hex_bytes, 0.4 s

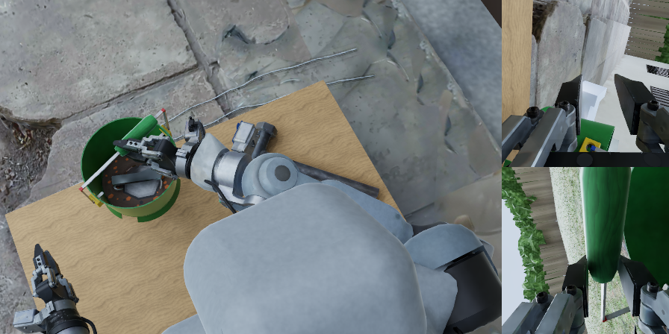R -231 1030 442, -91 28 32, 23 96 -18, 25. L -381 1122 272, -43 32 85, -30 -93 20, 28. Camera 1481, 0 93 37, 100 0 0

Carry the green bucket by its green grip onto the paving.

ADD8C44B07EB8DC844FFF800800800800800800B3D
